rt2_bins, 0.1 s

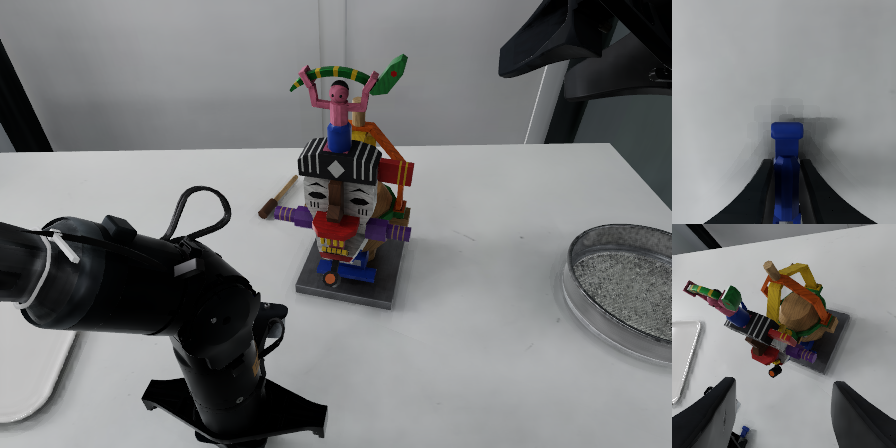R 295 -164 352, 62 42 -66, 18 -90 -40, 50. L 205 71 14, -1 -1 -100, -17 -99 1, 13. Camera -2 -21 470, 76 1 -65, 0 -100 -1

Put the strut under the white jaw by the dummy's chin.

0 128 128 128 128 128 128 127 128 128 132 128 129 138 255
